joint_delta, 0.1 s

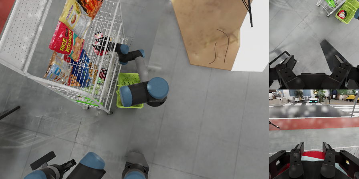R joints -243 82 -64 -170 -35 -23, 573 -632 -367, 96 -8 -27, -8 -100 0, 42. L joints -205 -117 115 -89 -90 18, 330 246 296, 0 0 -100, -68 -74 0, 85. Camera 61 18 1297, 5 -20 -98, -97 -25 0

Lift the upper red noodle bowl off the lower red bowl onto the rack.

R490512487509507493500
